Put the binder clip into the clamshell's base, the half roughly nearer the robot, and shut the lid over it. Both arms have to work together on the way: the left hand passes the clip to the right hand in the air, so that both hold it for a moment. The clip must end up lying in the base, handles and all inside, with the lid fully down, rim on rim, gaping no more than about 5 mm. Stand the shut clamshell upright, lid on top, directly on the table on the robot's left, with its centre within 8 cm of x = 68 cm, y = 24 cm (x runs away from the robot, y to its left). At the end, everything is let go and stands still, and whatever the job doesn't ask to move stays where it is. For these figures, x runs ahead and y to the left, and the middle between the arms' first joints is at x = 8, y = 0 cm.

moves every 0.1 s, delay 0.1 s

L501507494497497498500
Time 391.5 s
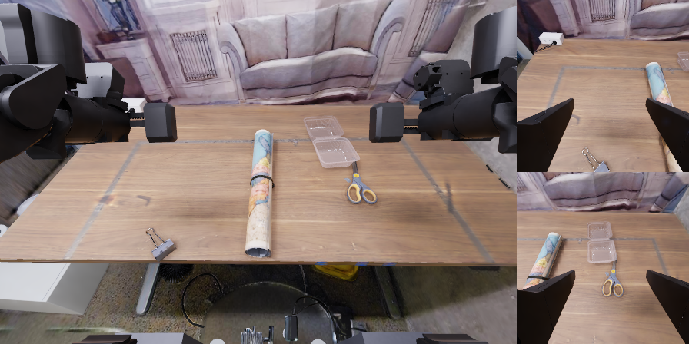C546 R566562341501564577600499500087 L439563341498563577600499503086

L501514488494494495500
L502530473488488491500
L503542462484483489500
L505551455482480489500
L505552454482480491500
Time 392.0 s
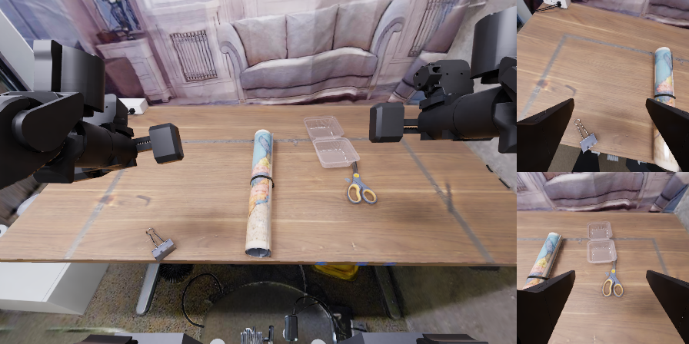C546 R566562341501564577600499500087 L440576329494577564597489522086

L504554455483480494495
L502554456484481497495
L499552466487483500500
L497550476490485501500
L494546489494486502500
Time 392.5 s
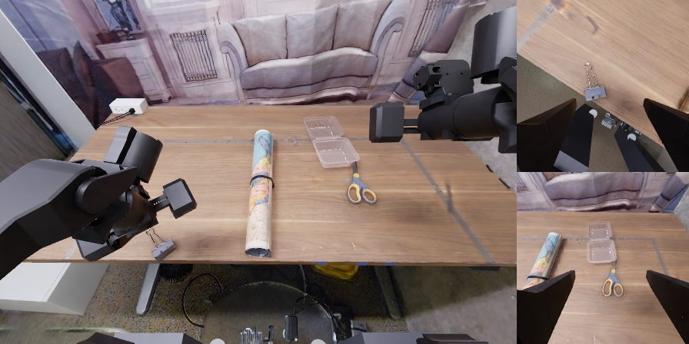C546 R566562341501564577600499500087 L442602308482591537583494555081

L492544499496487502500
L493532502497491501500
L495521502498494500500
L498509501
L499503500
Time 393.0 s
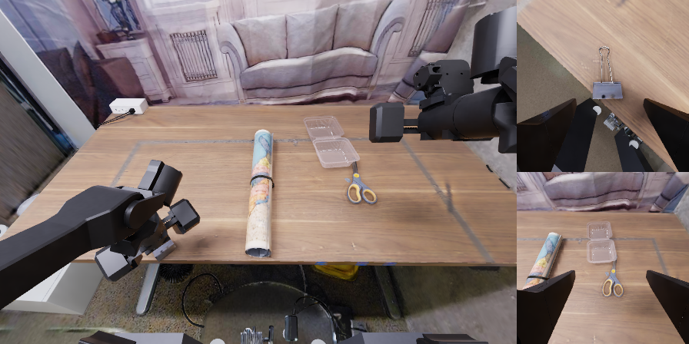C546 R566562341501564577600499500087 L439619307475593528573500568081

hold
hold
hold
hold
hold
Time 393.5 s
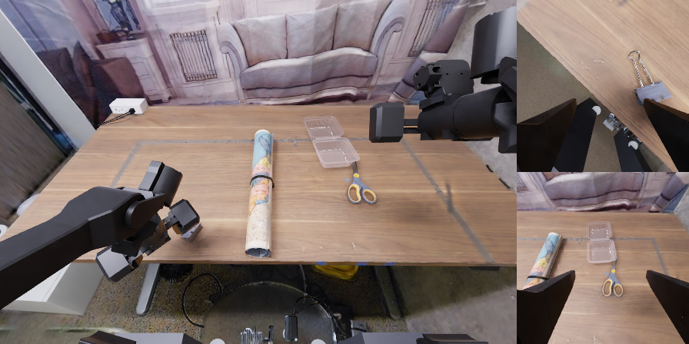C546 R566562341501564577600499500087 L439619307474593528573500569081

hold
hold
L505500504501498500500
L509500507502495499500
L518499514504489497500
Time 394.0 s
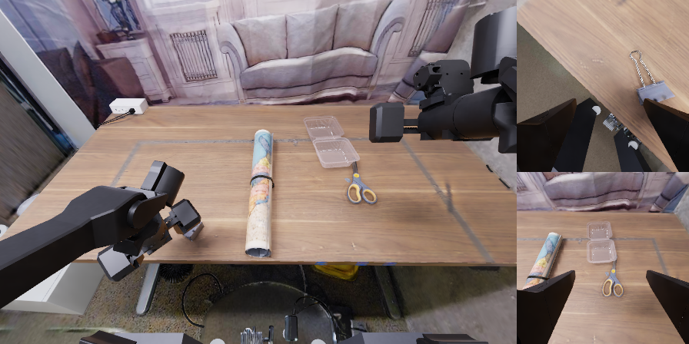C546 R566562341501564577600499500087 L440619308474593528572499570081

L524499519505485495500
L521499517504487496500
L514500512503491497500
L507500506501496499500
L503500502
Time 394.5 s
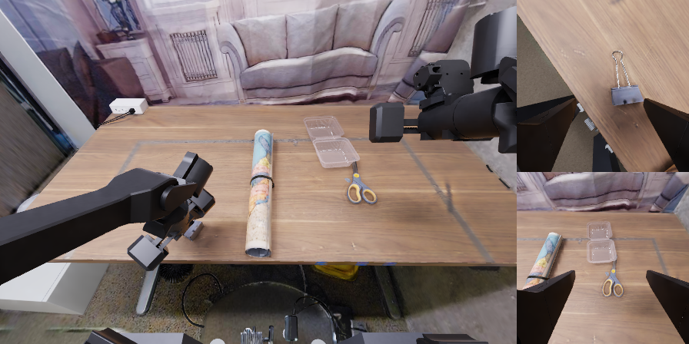C546 R566562341501564577600499500087 L448619315474592528557491582081

hold
hold
hold
L503503505500498500500
L507505511500496500500
L510511519501493500500
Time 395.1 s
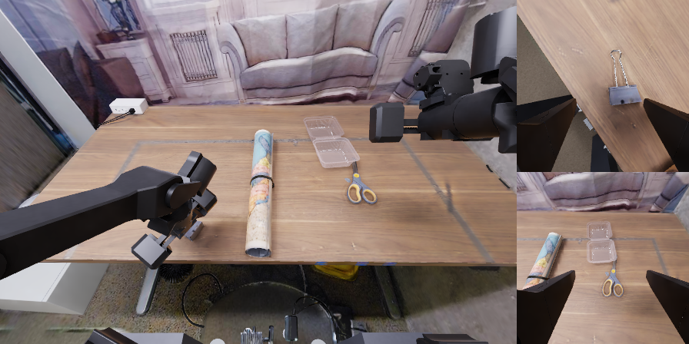C546 R566562341501564577600499500087 L449620316473592527555492583081

L511516522501491500500
L505521516500494500492
L499522509500497500492
L496520504
L497515503
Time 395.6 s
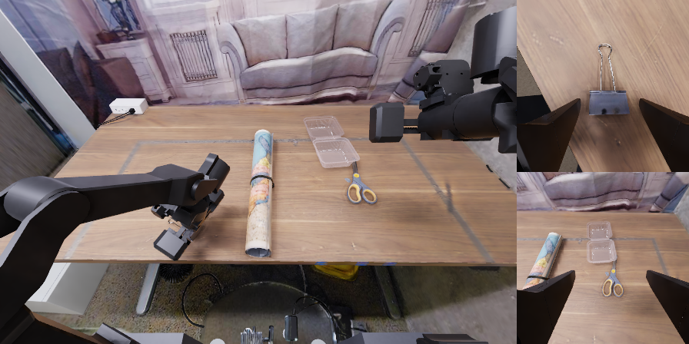C546 R566562341501564577600499500087 L452629323470592525547491588072

L498508502
L499505501
L500502500500500500463
L500501500500500500463
L500501500500500500478
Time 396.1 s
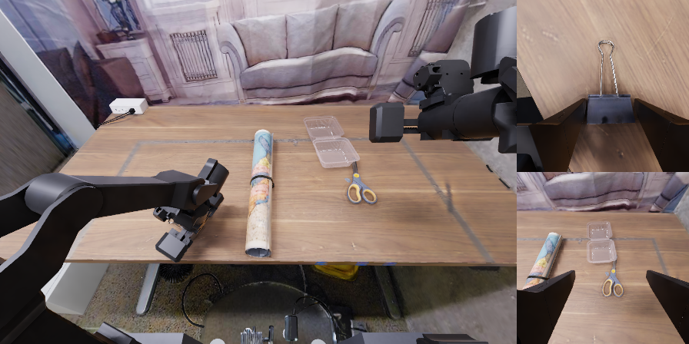C546 R566562341501564577600499500087 L451632324470592525547491588052

L500501500500500500489
L500500500500500500489
L500500500500500500489
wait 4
R497501497500498498500 L502491500500503500490
R494502494501495497500 L504482499500506500490
R488505488502490494493 L510464499500515499490
R484506482503486491493 L514451498499522499490
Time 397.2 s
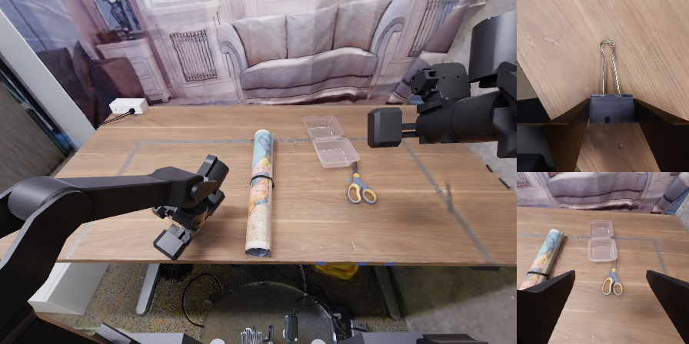C546 R564563339499564577600495505084 L452628324472592527552492585047

R480508479503483489493 L519453499499531500490
R479507479503482489500 L520462499500535501490
R479507479504482489493 L520471498502538503490
R480507479505482489500 L520474498504538503490
R480508479505482489493 L520478498505537504490
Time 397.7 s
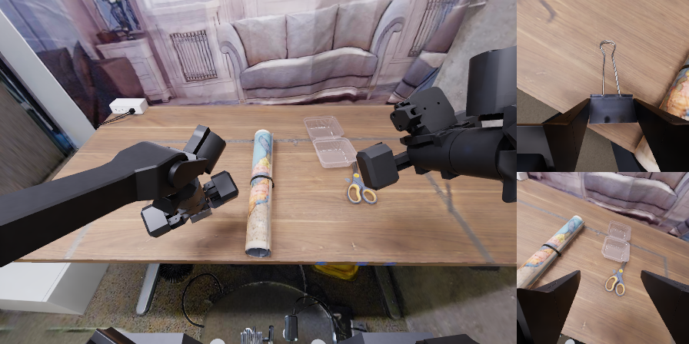C546 R554567329487561578591477533072 L461608323489592538590493543047

R480507480505482490495 L520479498505537504490
R480507480505482490493 L520479498507537505490
R480506481506482490500 L520479498509537506490
R480506482507482490493 L520481498511536507490
R480507483507482491500 L520483498512536508490
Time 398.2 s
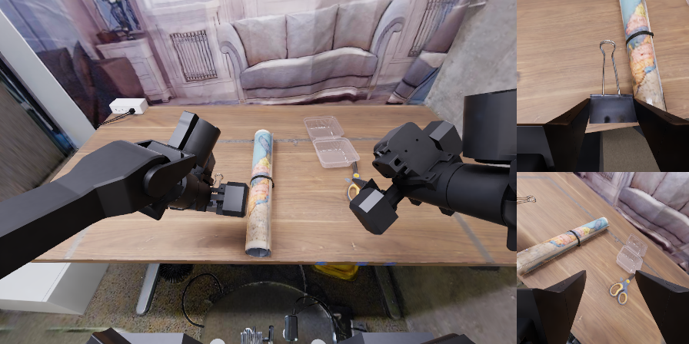C546 R544570319472557577571458557060 L471598322511587548598499480047

R480507484507482491492 L521484498513535508490
R479507485507482491495 L521484498514534509490
R478507486507482491495 L522486497516533509490
R478507487507482492500 L522488497517533509490
R477506491508482492500 L522490497518532510490
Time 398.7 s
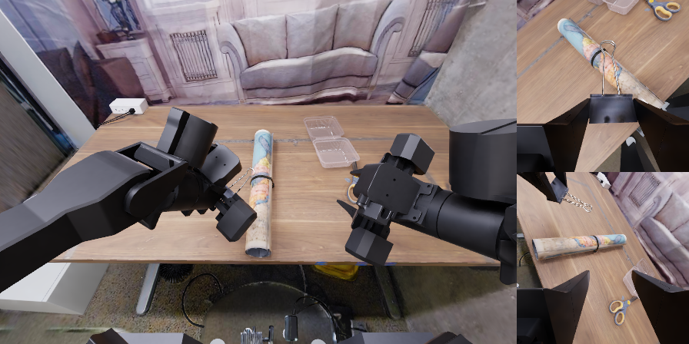C546 R534574311456554572542442569051 L481591321530577556568524430047

R476506493509482492500 L522490497519531510490
R473507499510482492500 L522492497520530510490
R470508503510482493500 L522492497521530510490
R471507506509485494500 L521493497521526509490
R473506507509487494500 L518493498519522508490
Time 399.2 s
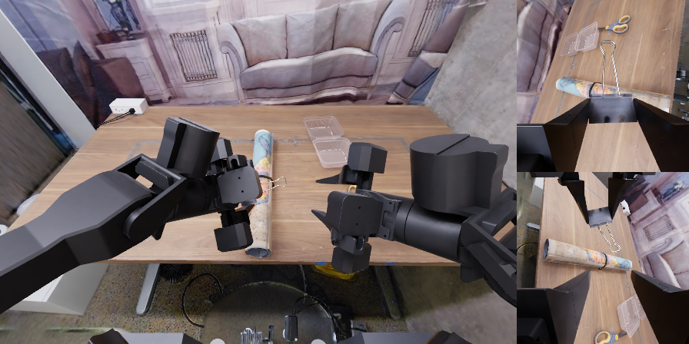C546 R521578310441550564511427568049 L492587320550565558518557420047

R481504506506491496495 L512494499513515505490
R488502504504494497495 L507496499509510503490
R495501502502497499500 L503499499504504502490
R498500500
hold
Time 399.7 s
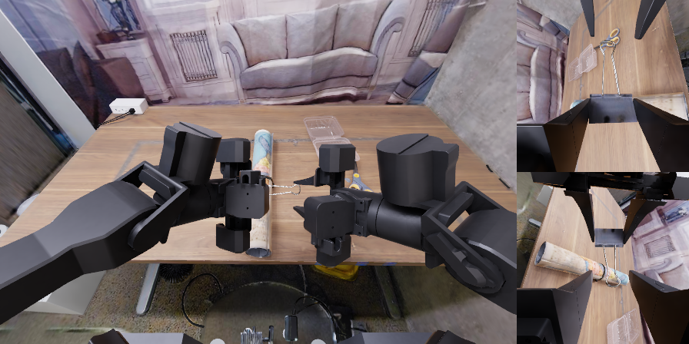C546 R513579312436548560499422562044 L497585319557559557498571429047

hold
hold
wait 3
R496502504499497502500
R493505508499494505500
R487508512499492507496
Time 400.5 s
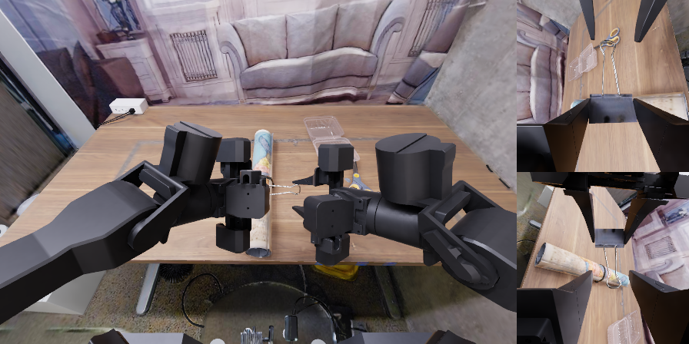C546 R513580313434547558500422563044 L497585320557559558498571429047

R483509515499491507500
R484508512499495504494
R488506509
R492504505
R496502505
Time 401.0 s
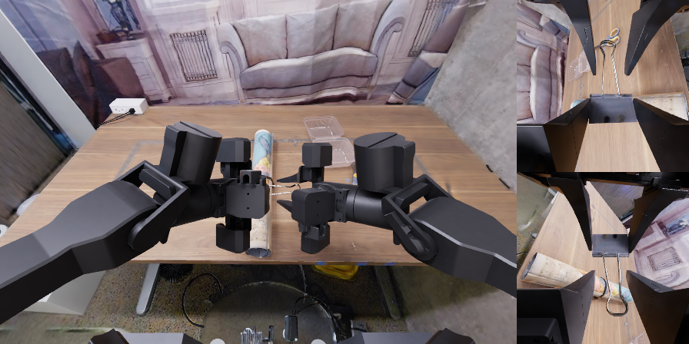C546 R506584318426543551500423564037 L497585320557559558498571429047

R498500502500500501463
R499500501500500500463
R500500501500500500478
R499499500500499500483
R499499500500500500483
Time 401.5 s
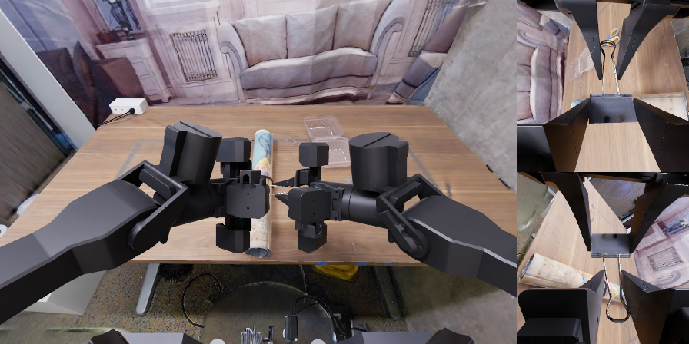C546 R505585319426543551500423564017 L497585320557559558498571429047

R500499501500500500484
hold
hold
hold
hold
L501501500500501500526
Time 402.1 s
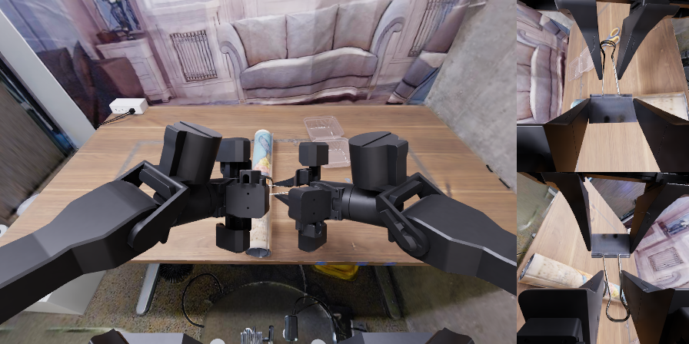C546 R505585319426543551499423564017 L497585320557559558498571429047

L500500500500500500526
L500501500500500500520
hold
hold
hold
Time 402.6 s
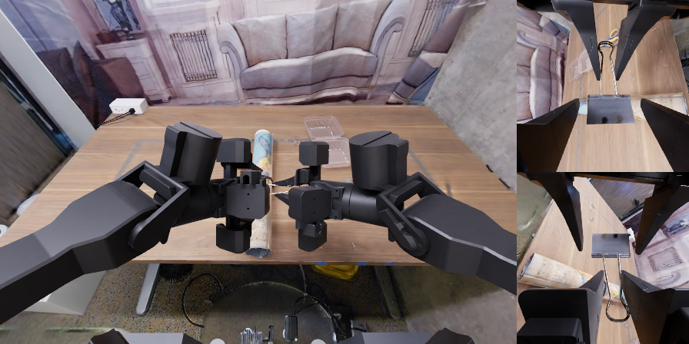C546 R505585319426543551499423564017 L497585319557559557498571429073

R509500499501502499490 L495497497
R518500497501504498490 L490494494
R531502505493511500490 L477489490499498499508
R538504512484518503490 L467485487498496498508
R533505520477522507490 L460490495495487494506
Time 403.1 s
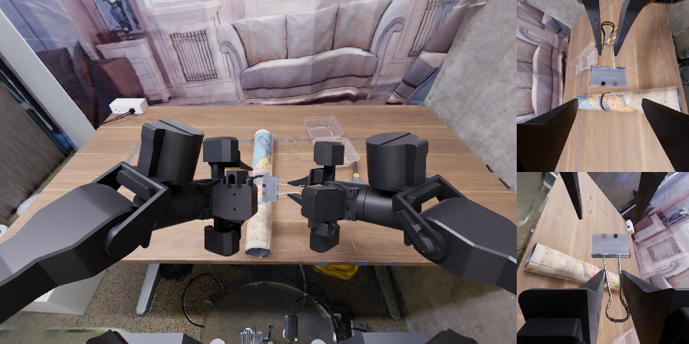C546 R514585320431547556506427568017 L491582317556559558501570429079

R524507523474522510490 L459497503493480490500
R521508526475526510490 L461503510492476488500
R521508527476529508490 L463504511492476488500
R522509527477530508490 L464505512493477488500
R522509527478531508490 L463505513494476487500
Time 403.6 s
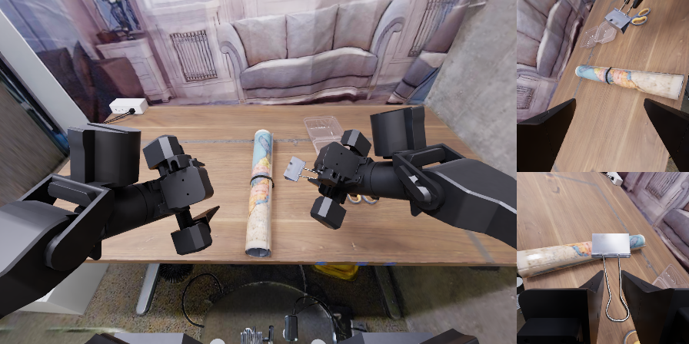C546 R526588332450562560549463579017 L471581319543558570538558428081

R522509527480533507490 L463506514495476487500
R522508527481534507490 L462507515495476487500
R524509529483534507490 L460508516496476487505
R523509530485535506490 L460509517497476486505
R523510530487536505490 L458511518498476486500
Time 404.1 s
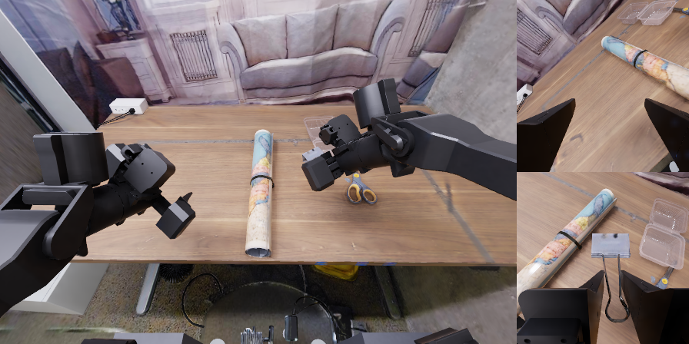C546 R537593346477578558589493544017 L451585326523556579576540449084

R525510531488537505490 L457511519498476486500
R526511534490537505490 L456512519499477486500
R526512537492537503490 L457513520499479486500
R527515541495538502490 L457513520500480487500
R528517544496539501490 L457513521501480487500
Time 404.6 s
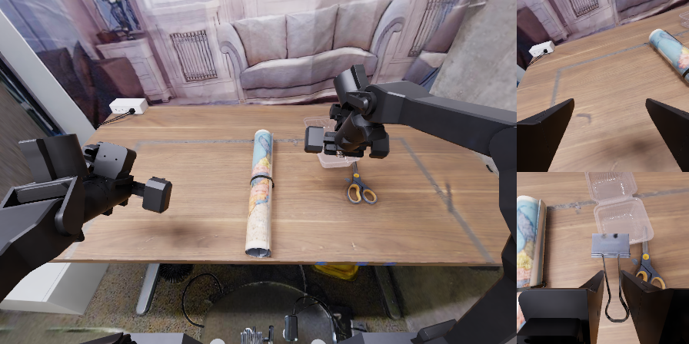C546 R549599364508587549598501482017 L429591336503555583597518484086

R527517544498535500490 L462511519502483488500
R525516542499531499490 L465510517502485489500
R517511530500521499490 L476506511501490493500
R511507519501513499490 L485503507501494496500
R505503508501506500490 L494501504
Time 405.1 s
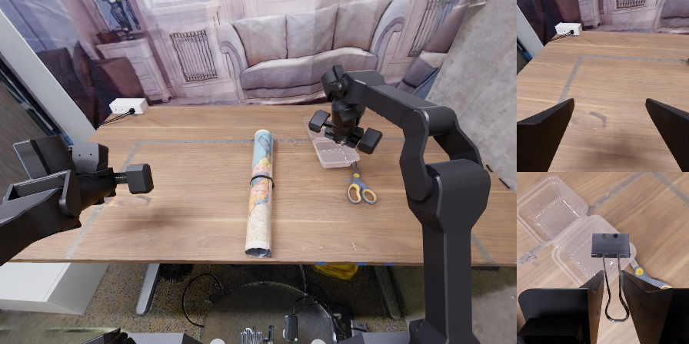C546 R561607383532588536576499435017 L413597343491554584599500510086

R502501502 L498500502
L500498501
hold
hold
hold
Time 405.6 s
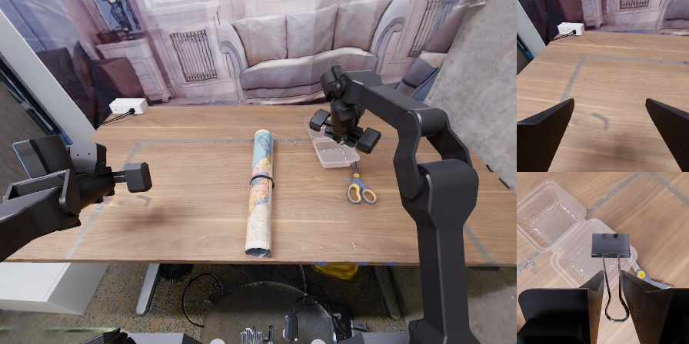C546 R562607384533587536574499433017 L412597344490554584599500511086

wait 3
R499506504
R499513508501499500490
R499523512
R499530515501498499490
R500531515
R499529514
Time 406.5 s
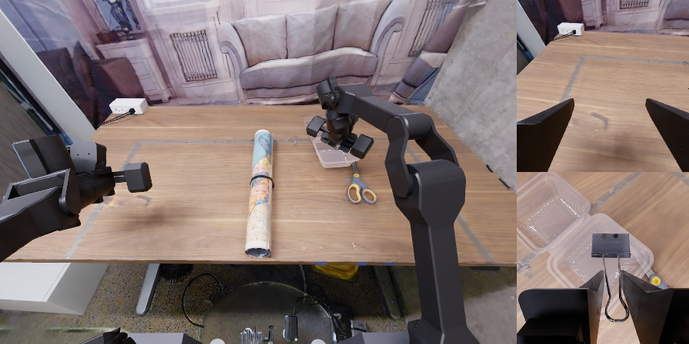C546 R561617389533587538575500434017 L412597344491554584599500511086

R500521509
R500513505
R501508503
R501506502
R500503501500500500516
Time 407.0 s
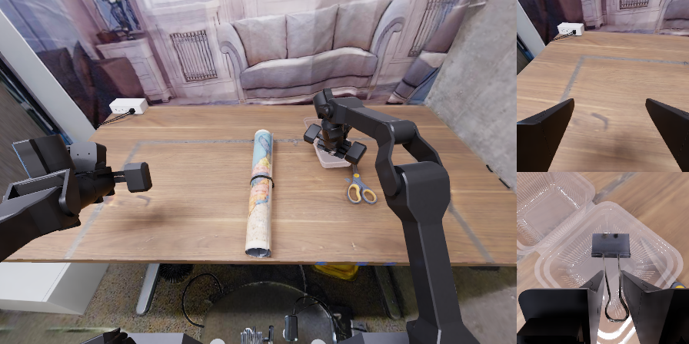C546 R561625392533586538576500435017 L412597344491554584599500511086

R500501500500500500516
R500501500500500500515
hold
hold
hold
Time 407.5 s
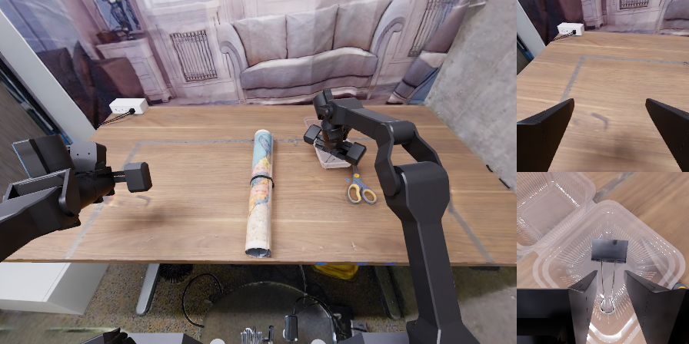C546 R561625392533586538576500435032 L412597344491554584599500511086

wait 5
R500492498501499500500
R500483495501497499500
R495476493502488495500
R490474492504479492500
R486484495506473488500
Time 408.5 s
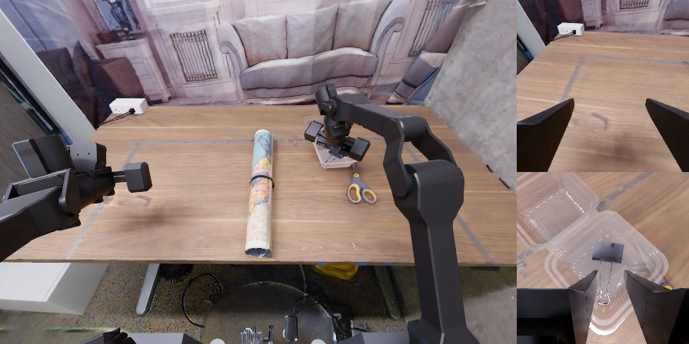C546 R560619390532584543582498443032 L412597344491554584599500511086

R485494499507470486500
R483500501508470484500
R482502500509471483500
R483502501509474482500
R484503501509475481500
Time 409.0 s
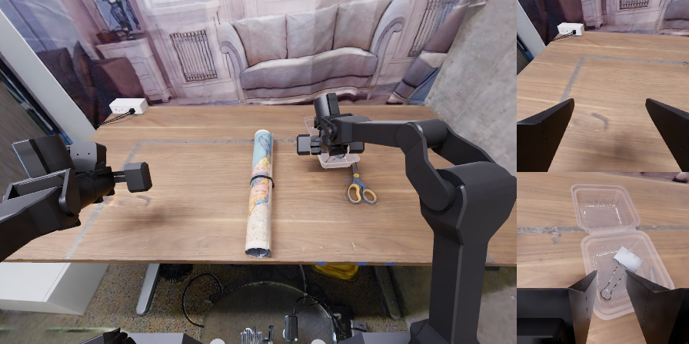C546 R553616389523572565597483485032 L412597344491554584599500511086

R488501501507482486500
R492500500505489490500
R497500500503496496500
hold
hold
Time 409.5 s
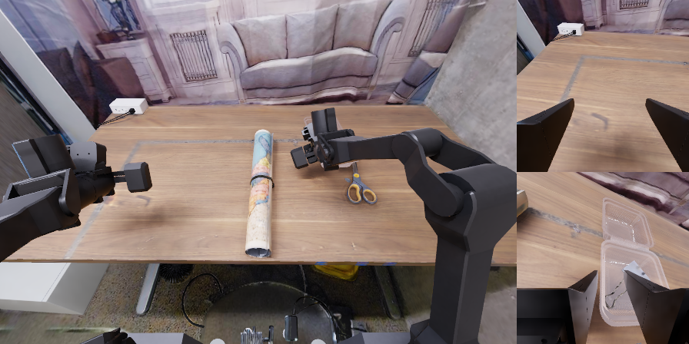C546 R547618390516561578592463510032 L412597344491554584599500511086

hold
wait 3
R501505501
R501509503
R502515507
R502518508
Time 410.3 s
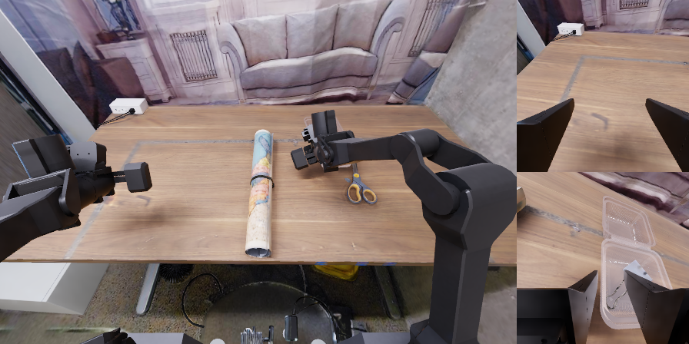C546 R547620390516561578593463509032 L412597344491554584599500511086

R502516508500500500495
R501514507500500500495
R501509505
R501506503
R501502502500500500473
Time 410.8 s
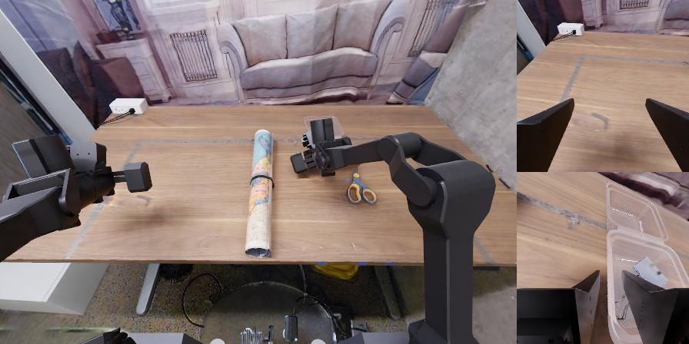C546 R548627393516561578593464509027 L412597344491554584599500511086

R500501501500500500473
R499500500500500500487
R499500500
R500500500
R500500501
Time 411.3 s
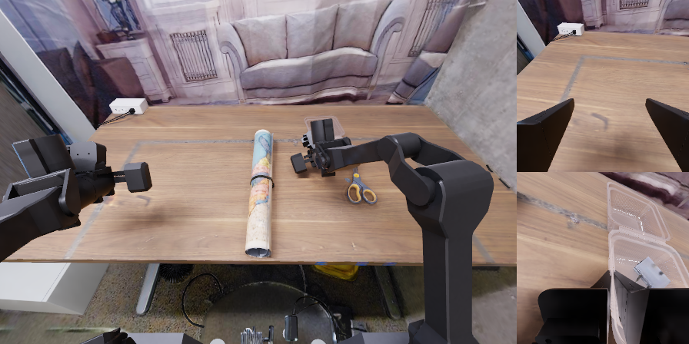C546 R548627393516561578593464509000 L412597344490554584599500511086

hold
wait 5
R500496499
R501491498
R501481497
R501472496499500499499
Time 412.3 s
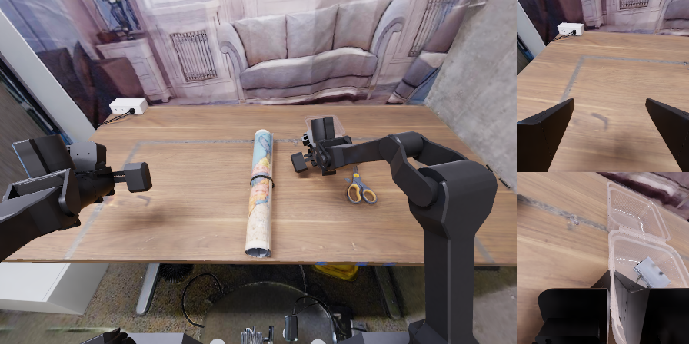C546 R548625393516561577593464509000 L412597344490554584599500511086

R501468495
R501466495498500500499
R501472496
R501479497
R501490499
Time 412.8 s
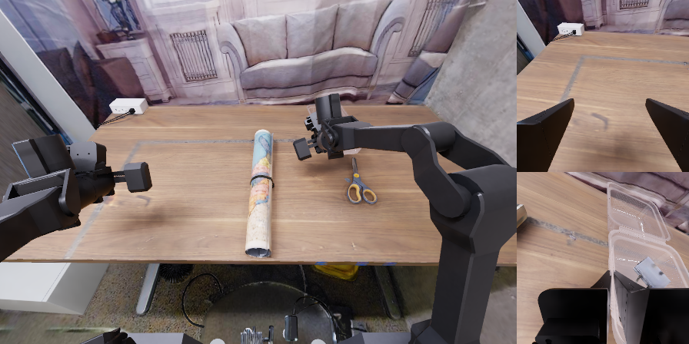C546 R548610391516563576592463511000 L412597344490554584599500511086

R500496500
hold
hold
R493498499500498500499 L499502501
R486495498500496500499 L498503502
R469489497500490500500 L494506504
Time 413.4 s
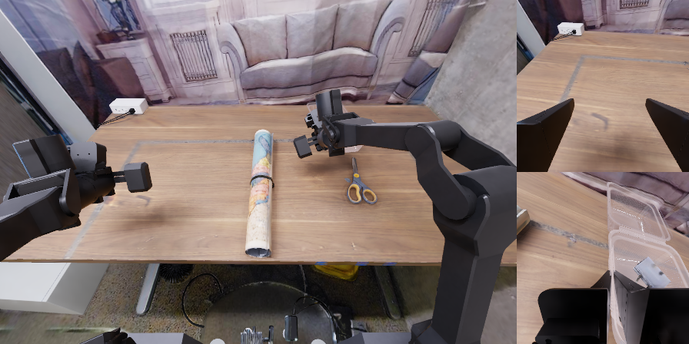C546 R547608391515563576592464512000 L412597344491554584599500511086

R456484496500486500499 L492507506
R443483493500481499499 L489510508501499500500
R436485491500478499499 L488511509
R431488489501476499499 L487512509502500500500
R430491488501475500499 L487512509
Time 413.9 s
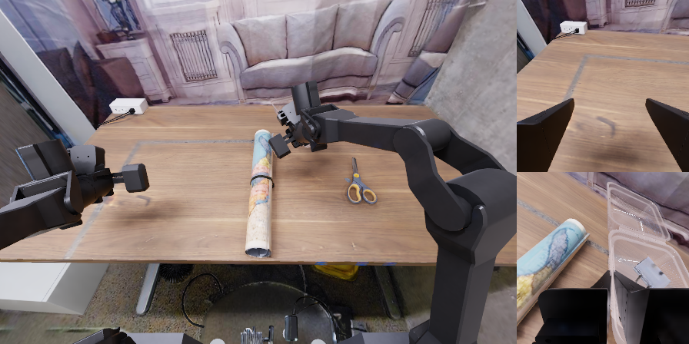C546 R522601388492563577585464538000 L407602347490553584599499513086

R431496486500474500499 L487511510
R431498486500474499499 L487512510
R431498486500473499499 L487512510501500500500
R431498485501473500499 L486512509
R431500485501473500499 L486511509502500500500
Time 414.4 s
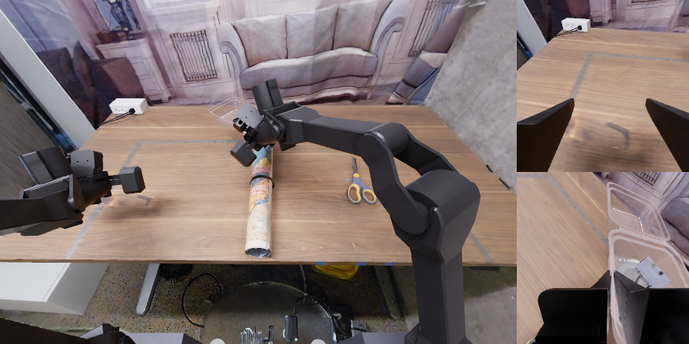C546 R487600381459563566559464572000 L400608352490552585599499513086

R432502485500474499499 L487511510
R434510485500475499499 L487511510502500501500
R436518485500476500499 L487511510
R447534489500482500499 L487511510
R457545492500488500499 L486511510501501500500
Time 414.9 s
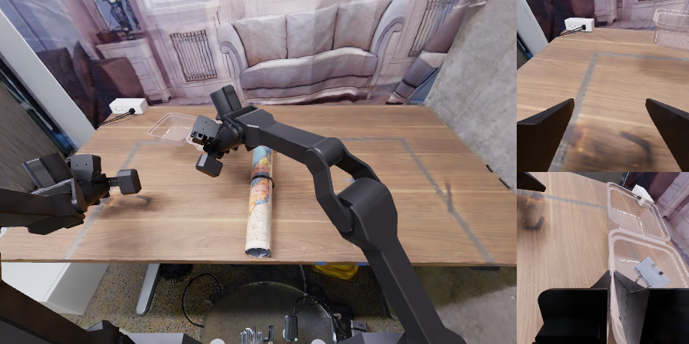C546 R454606374434563542524465590000 L393614357490550586599499513086

R475541495501494500499 L488510508
R488533499 L490509508501500501500
R495519500 L493506506
R498512501 L496504503
R500507499 L498502501
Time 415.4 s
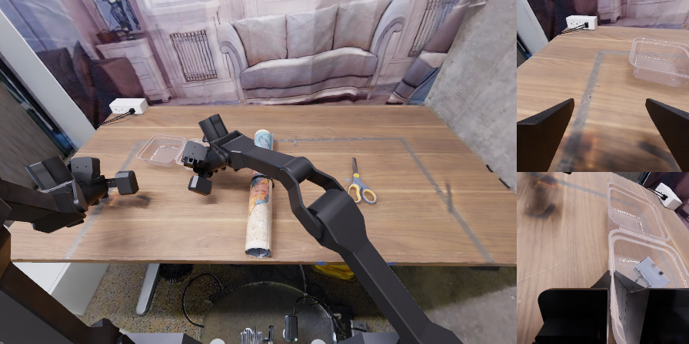C546 R445623372431563537517464592000 L388619360490549587599499512086

R500502499
R500500500
hold
hold
hold
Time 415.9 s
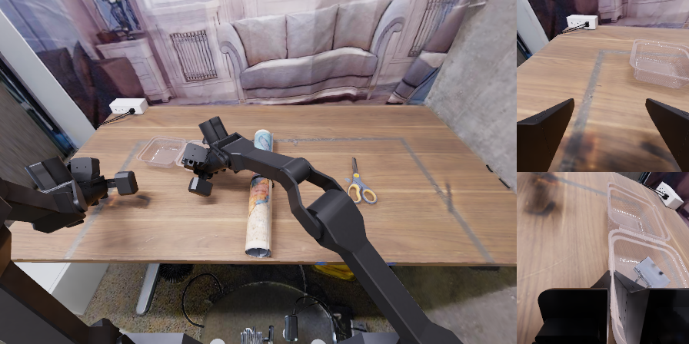C546 R444624372431563537517464592000 L388619360490549587599499512086

hold
R500504500 L501505506
R500507501 L503510512
R500510500 L505518521501501500500
R500511500 L506524526
R500507500 L506521527
R500504500 L505516527
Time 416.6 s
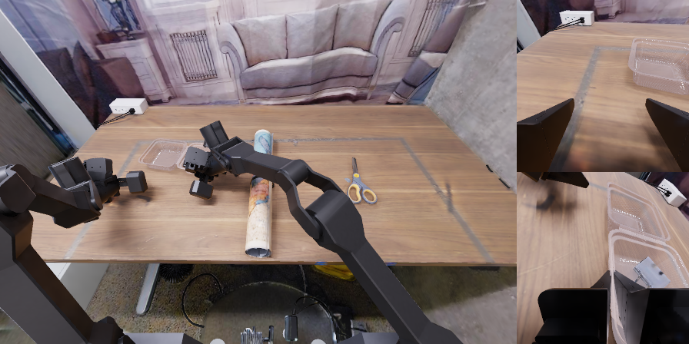C546 R444627372431563537517464592000 L390627369491548587599500511086

R500503500 L504508524
L504503521
L503501515
L502501510
L500495505
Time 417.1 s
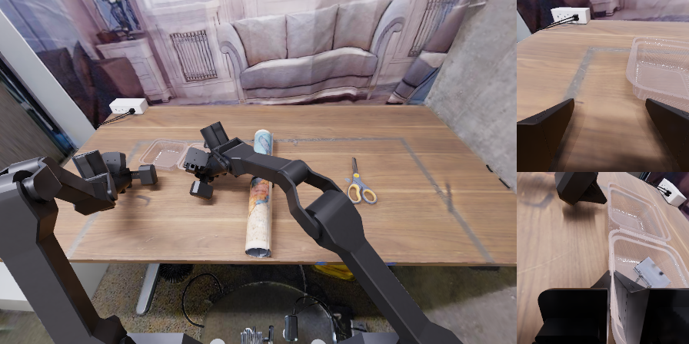C546 R445628372431562537517464592000 L392631379490548587599500511086

L499490502500501499500
L499477501501502499500
L499468501501503500500
L504463501500504500500
L508462500500504500500
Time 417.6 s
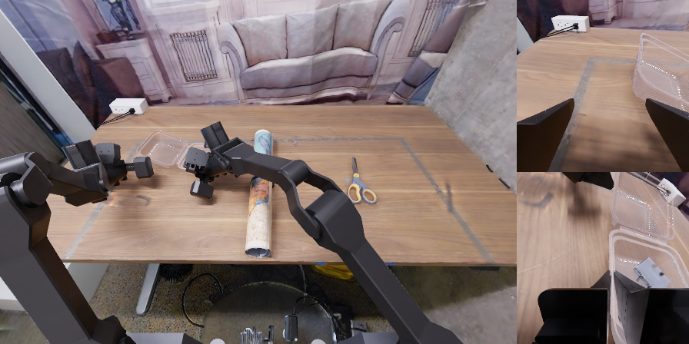C546 R445628373431562537517464592000 L392622380493548587600499508086

L514464499500504500500
L519467498500504501500
L524470497500504500500
L528473496500504500500
L528480495500503500500
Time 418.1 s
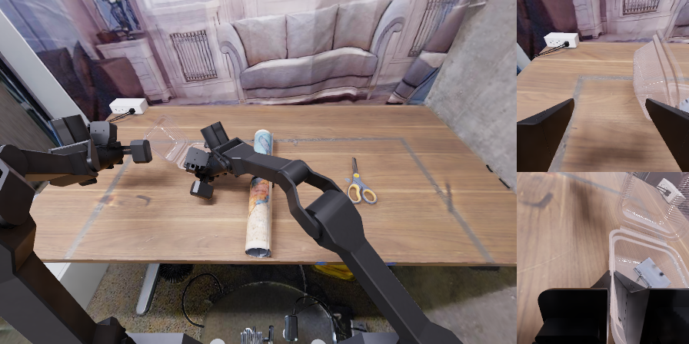C546 R445628373431562537517464592000 L400605379499548588600499501086

L527487495500503500500
L520493497
L512495498
L506498499
hold
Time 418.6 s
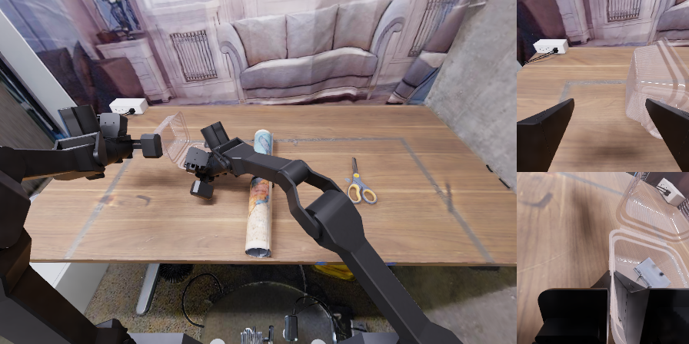C546 R445628373431562537517464592000 L410599378502548588600499498086

hold
hold
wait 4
R500500500499499500527
R499499500500499500527
R500499500500500500521
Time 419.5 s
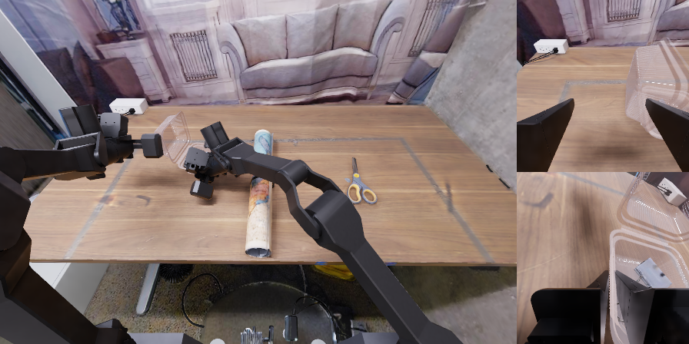C546 R445628373431563537517464592006 L410599377502548588600500498086

hold
hold
hold
hold
R504492498 L496500498
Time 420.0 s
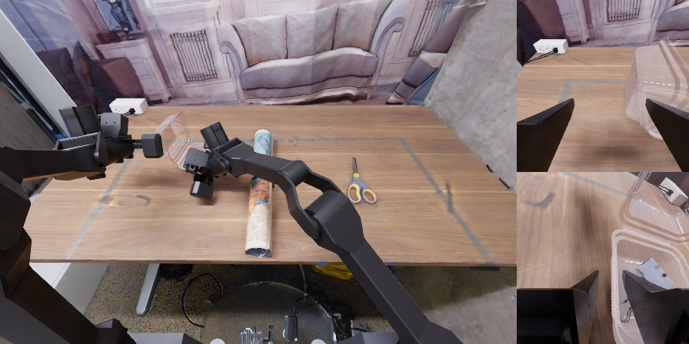C546 R444628372431563536516464592028 L410599378502548588600500498086

R508484496 L491501496
R514474490 L484502496
R518467486499502500500 L480503497
R520462473497508502500 L483503507
R520460463496514504500 L488504517
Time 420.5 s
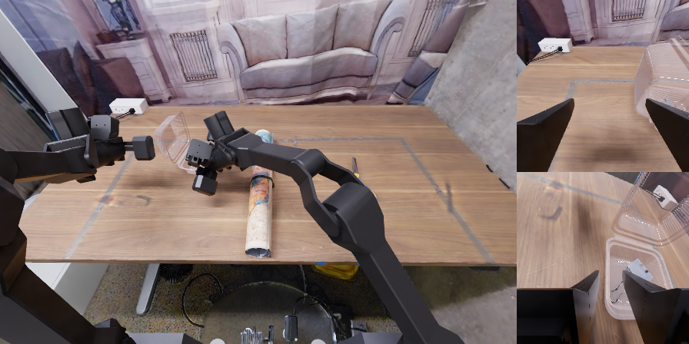C546 R449618369431563537517464592028 L405600376502548588600499498086

R527466458495518506500 L500501521
R534470459495520507500 L508500520
R547480467494520506500 L523495509
R554486473494520506500 L533491499
R559492479495520506506 L539493494
